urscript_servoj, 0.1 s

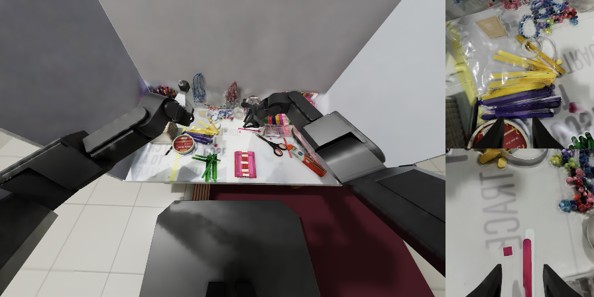R joints -46 17 36 -51 -28 65 46, 642 -91 52, 11 56 -82, 98 -18 1, 34. L joints 39 -39 -54 109 48 32 -66, 581 158 153, 53 -23 -82, -38 -92 1, 23. Torso joints 280. Base. Camera 219 26 528, 51 0 -86, 0 -100 0
servoj([-0.8074, 0.3015, 0.6324, -0.8873, -0.4913, 1.1353, 0.8059]) # right
rq_move(170) # right
servoj([0.6870, -0.6755, -0.9506, 1.9013, 0.8452, 0.5558, -1.1591]) # left
rq_move(196) # left
set_torso([0.280])
set_base([0.000, 0.000, 0.0000])

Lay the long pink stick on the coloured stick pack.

servoj([-0.8074, 0.3015, 0.6346, -0.8858, -0.4597, 1.1353, 0.7607]) # right
rq_move(169) # right
rq_move(194) # left
